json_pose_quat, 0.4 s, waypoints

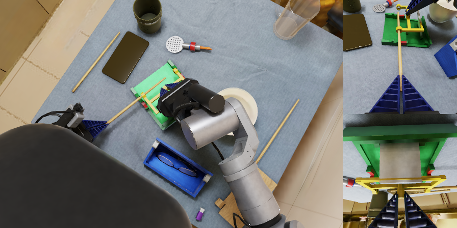R 341 70 74, 19 49 -85, -94 35 0, 13. L 168 164 57, 71 -37 -60, -34 -92 17, 6. Camera 167 -56 904, 14 9 -99, 52 -85 0
{"right": {"position": [0.341, 0.070, 0.074], "rotation": [0.226, -0.548, 0.790, 0.156], "gripper": 0.013}, "left": {"position": [0.168, 0.164, 0.057], "rotation": [0.155, 0.886, -0.119, 0.420], "gripper": 0.006}}

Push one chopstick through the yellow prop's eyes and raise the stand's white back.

{"right": {"position": [0.340, 0.069, 0.074], "rotation": [0.226, -0.548, 0.790, 0.157], "gripper": 0.000}, "left": {"position": [0.180, 0.160, 0.059], "rotation": [0.152, 0.886, -0.125, 0.421], "gripper": 0.000}}
